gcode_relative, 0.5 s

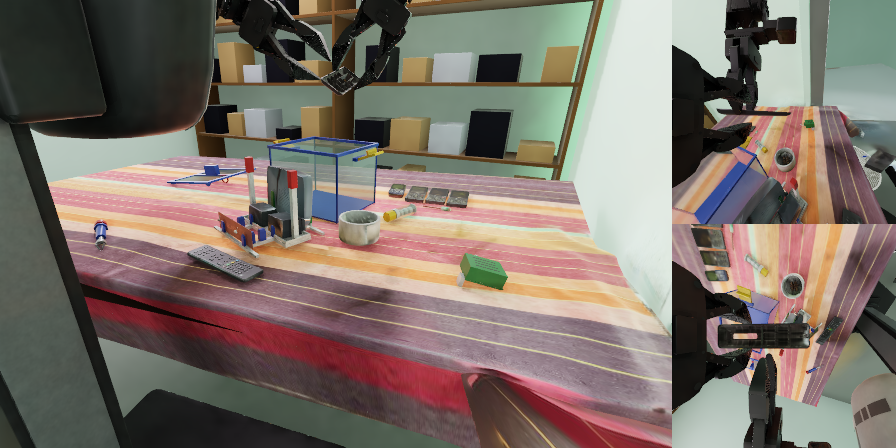R 378 -199 329, 6 58 -81, -13 81 57, 46. L 337 -159 349, 13 -81 -57, 6 58 -81, 36. Camera -361 -415 321, 88 28 -38, 31 -95 0

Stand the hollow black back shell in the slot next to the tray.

T1 G91 G1 X0.0 Y0.0 Z0.0 A0.0 B0.0 C0.0 S0.9
T2 G91 G1 X4.0 Y-33.7 Z-24.0 A0.5 B0.2 C0.5 S36.0
